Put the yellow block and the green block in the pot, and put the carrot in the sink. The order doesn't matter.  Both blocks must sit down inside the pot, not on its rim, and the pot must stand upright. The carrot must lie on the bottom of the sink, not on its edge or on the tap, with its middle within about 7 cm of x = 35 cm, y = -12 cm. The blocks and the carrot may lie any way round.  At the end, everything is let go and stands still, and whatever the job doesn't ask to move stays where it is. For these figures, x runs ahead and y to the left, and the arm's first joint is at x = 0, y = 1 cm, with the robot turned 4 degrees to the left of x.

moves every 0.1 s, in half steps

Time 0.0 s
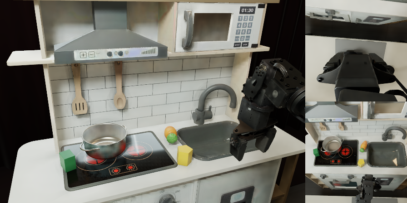C523 R546572356494600507409498458050

R490502521503502500500
R481510543501506499500
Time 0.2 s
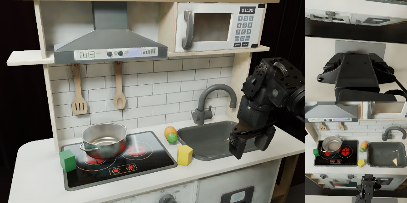C523 R546571358493599509409498459050

R471516558500510500500
R468522564497510500500
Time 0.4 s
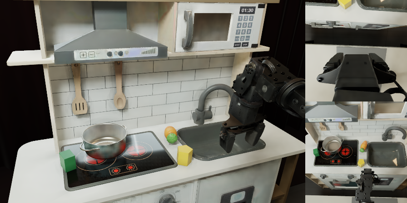C523 R543572364492599511408497462050

R471520558496508499500
R471522558497510500500
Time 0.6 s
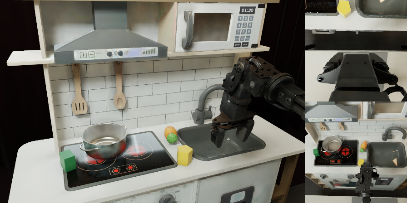C523 R540573370492599512406496465050

R467524563500510500500
R467526566499512499500
